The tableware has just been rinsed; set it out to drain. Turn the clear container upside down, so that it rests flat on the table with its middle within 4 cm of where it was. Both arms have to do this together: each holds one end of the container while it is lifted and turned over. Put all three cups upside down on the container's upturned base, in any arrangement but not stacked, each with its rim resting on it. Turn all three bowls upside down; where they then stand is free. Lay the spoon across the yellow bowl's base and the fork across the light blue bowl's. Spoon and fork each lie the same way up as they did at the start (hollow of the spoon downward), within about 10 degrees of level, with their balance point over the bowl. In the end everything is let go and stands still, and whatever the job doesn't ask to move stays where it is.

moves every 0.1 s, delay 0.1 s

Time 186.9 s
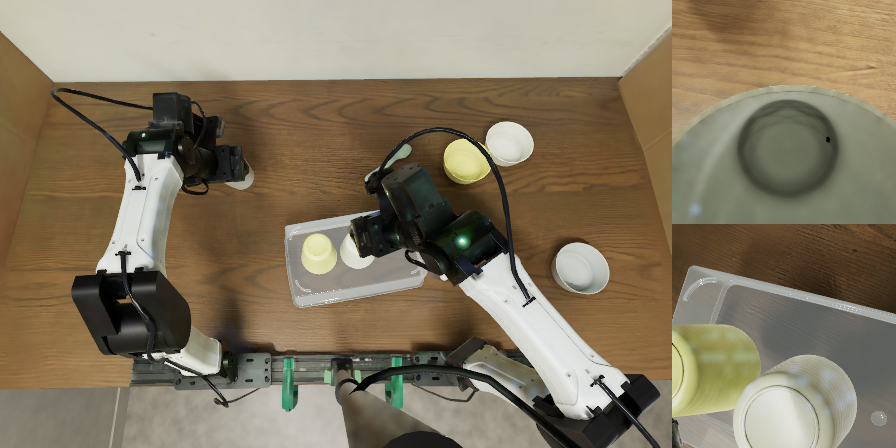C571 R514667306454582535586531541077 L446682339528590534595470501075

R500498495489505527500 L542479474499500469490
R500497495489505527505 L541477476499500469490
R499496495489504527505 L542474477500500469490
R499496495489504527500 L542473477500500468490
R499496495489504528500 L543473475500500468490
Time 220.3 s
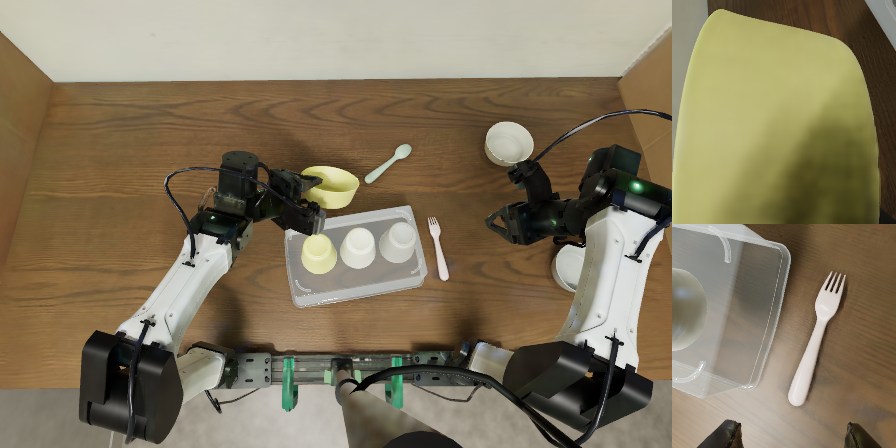C571 R576670308459587527587529540035 L491678329574551543485576436046

R529516498 L499515518493501498490
R529516498501497499500 L501514517494501498490
R533516497502498499500 L502514520494500497490
R542519496 L501522525493499497490
R531517498 L500518517494499497490
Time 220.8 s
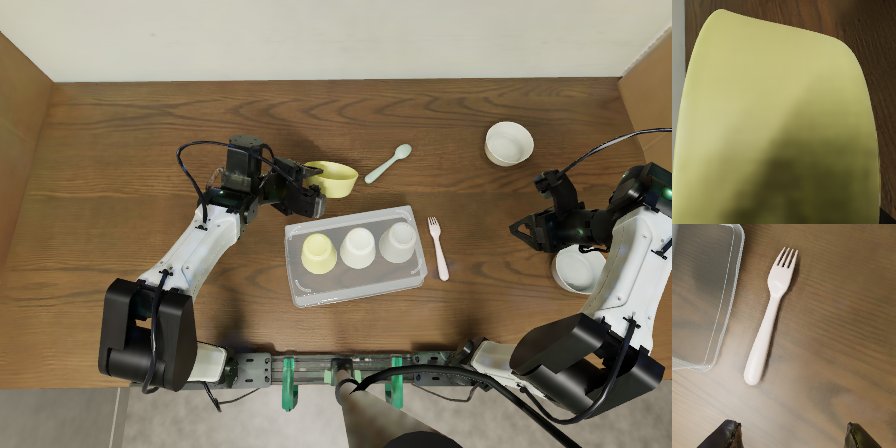C571 R589675306459587528588529538035 L491688338574555538486569429046

R532516500502497498500 L501516515495497496490
R537514500504498497500 L503515517497495496490
R546517498503499497500 L504523519495494496490
R536512500502498498500 L502521512494495497490
R537510501503498496500 L502517508495495497490
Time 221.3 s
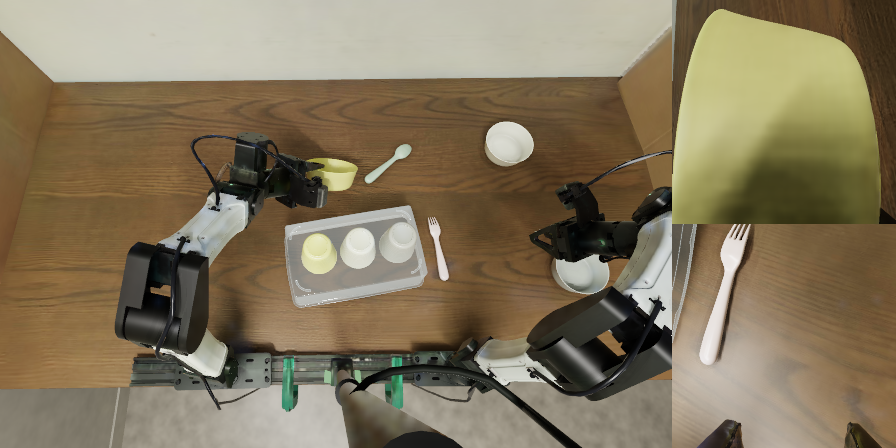C571 R601682304458586529588530537035 L492696343574554539491566425046

R542511501504498495500 L503511507498494497490
R550515499504499495500 L503515505498494498490
R538512499502499496500 L501520500495495499490
R537512498502498496500 L501522494481489493490
R542512498503499496500 L500519492470482487490
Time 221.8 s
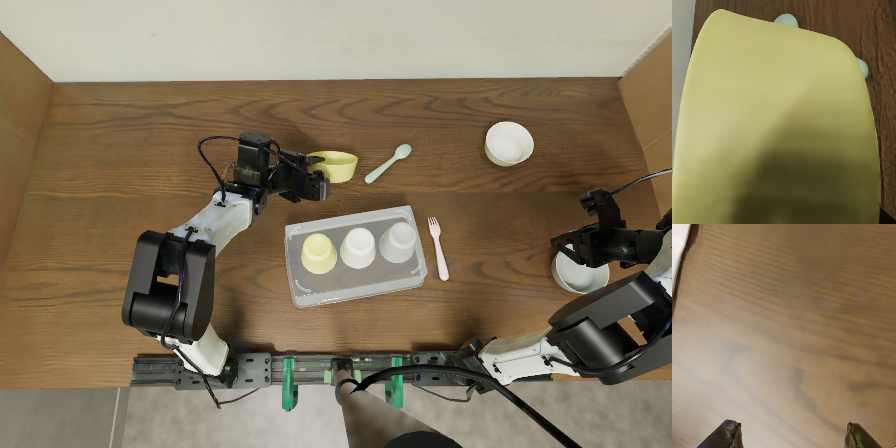C571 R613686304461586532589527537035 L492696348574551545499567426046

R551517496502500496500 L500515493463476481490
R539514497501499497500 L500515493469481485490
R538513497502498496500 L500515492467480484490
R542513497502498496500 L500514492464478482490
R550518494502499496500 L500515492459475479490
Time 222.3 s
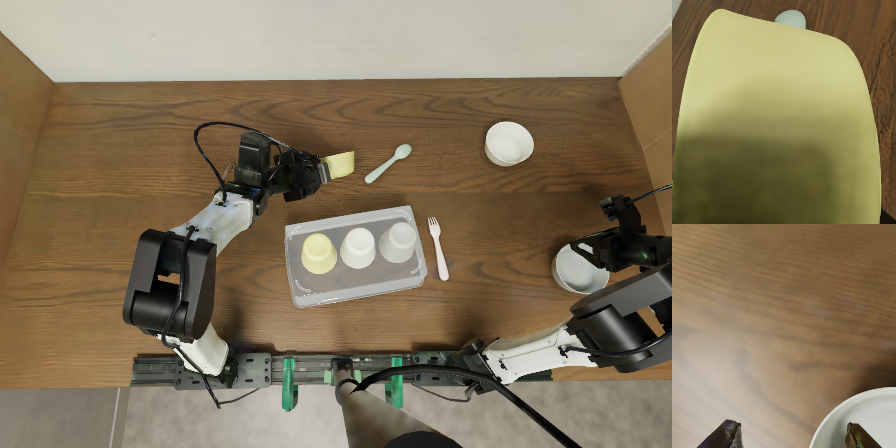C571 R627691303463586535590524537035 L492696348573551545530536412046

R538516495 L500515492467480484490
R537516494 L500515493466479483490
R541515495501499497500 L500515493464478481490
R544518493 L500515493461476480490
R534517491 L500515493467480484490
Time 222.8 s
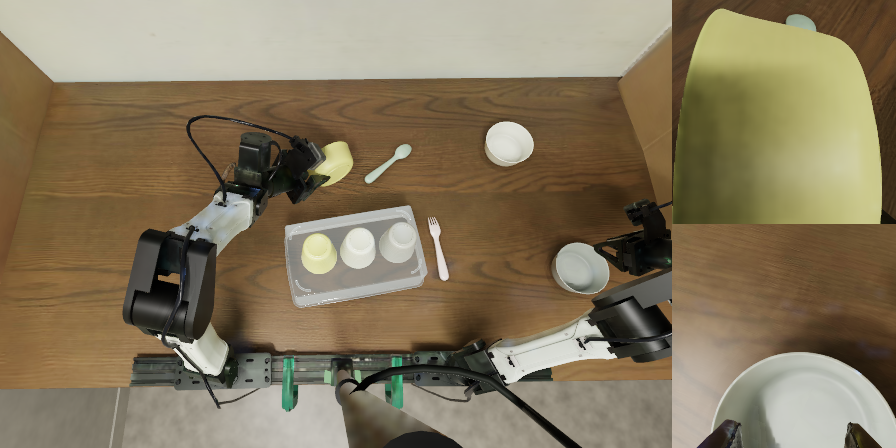C571 R642696303466586538591521536035 L492697348573551546557492418046

R527518492 L500514493468480484490
R523518494500499499500 L499514493469481484490
R521519493 L499515493469482485490
R519519493 L500515493472484487490
R519516494501500499500 L499514493476486489490
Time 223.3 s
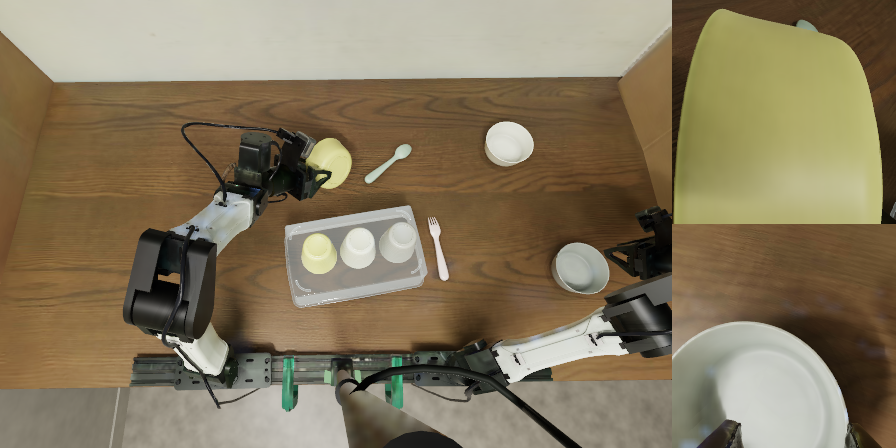C571 R648701302465585538591522536035 L492697348573551545567456441046

R518514495 L499514493479488491490
R515514495 L499514493475486488490
R512515496 L499514493471482485490
R511516497501500498500 L499514493466479483490
R509516496 L499514493467480483490
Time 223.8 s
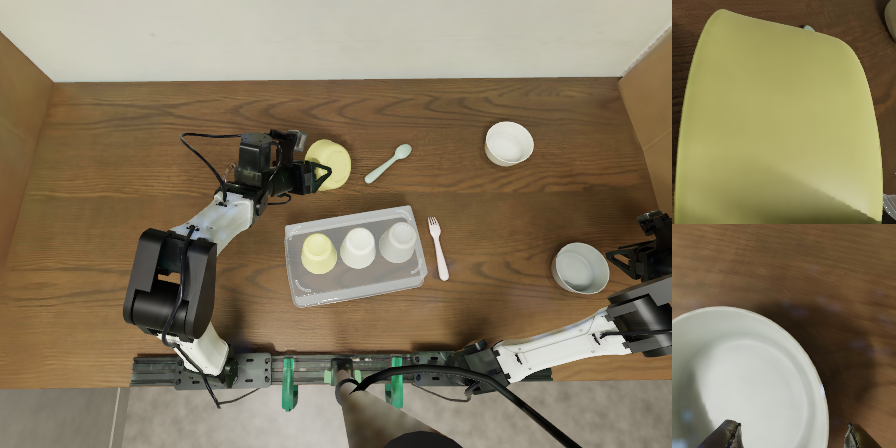C571 R651704302467586539591519536035 L492697348573551545567433468046

R505516495 L499514493458474478490
R502514494 L499514493449467472490
R503513494 L499514493458474478490
R503513494 L499515493471483486490
R503513494 L499514493484492494490
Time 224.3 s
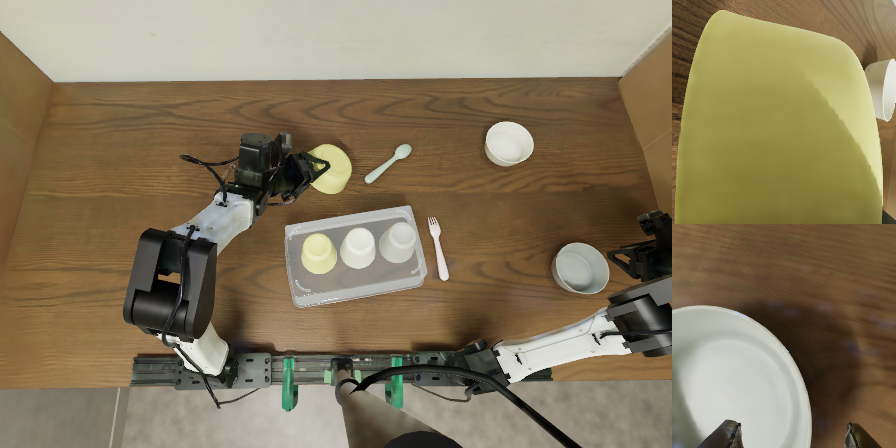C571 R652704302468586540592518536035 L492697348573551545548414519046

R503513494 L499514493490496497490
R502511495 L499514493493498499490
R501507497 L499514493494499500490
R500503499 L499513494496499500490
L500509496
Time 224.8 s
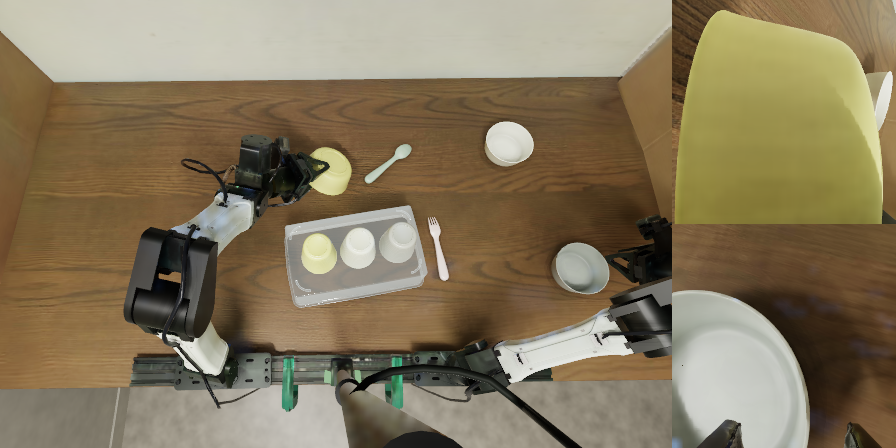C571 R653707301466585540591520535035 L492699347573553544545415528046

L500504498
hold
hold
hold
hold
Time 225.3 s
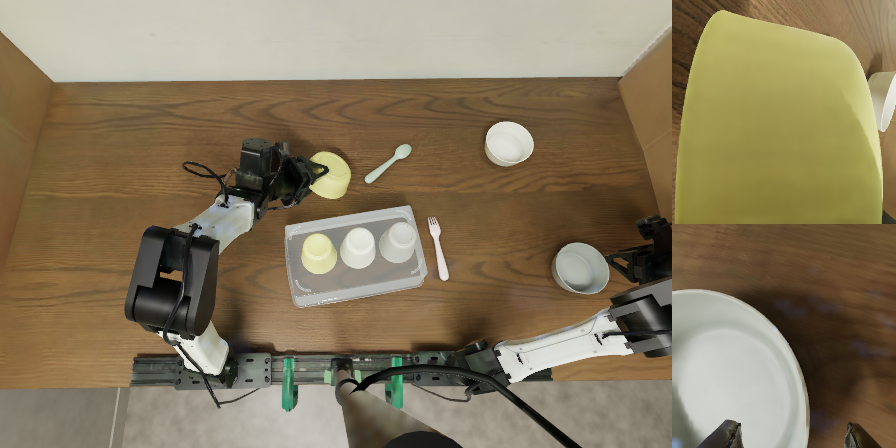C571 R653707301466585539591520536035 L492700346573553544544415529046

hold
R499508500 L500505499
R498517500 L500510499499500501490
R496527499 L500521497
R496533499498500501500 L500530496497500502490
R496529499 L500533495496499502490
